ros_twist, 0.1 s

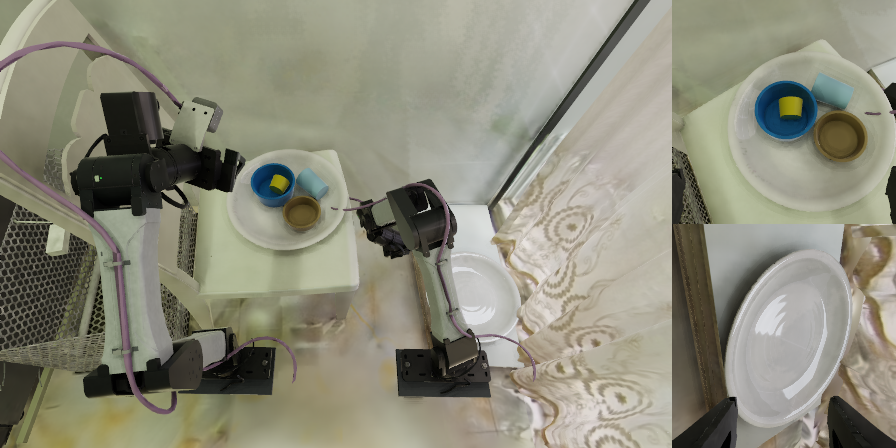R 353 -233 256, 10 -70 -71, 5 -71 70, 40. L 291 224 747, 71 -27 -65, -35 -94 0, 90. Camera -132 20 1257, 49 -2 -87, 1 -100 2

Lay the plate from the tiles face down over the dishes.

right_twist: {linear: {x: -0.051, y: -0.038, z: -0.234}, angular: {x: -0.42, y: 0.23, z: -0.49}}
right_gripper: {position: 0.035}
left_twist: {linear: {x: 0.000, y: 0.000, z: 0.000}, angular: {x: 0.00, y: 0.00, z: 0.00}}
left_gripper: {position: 0.090}
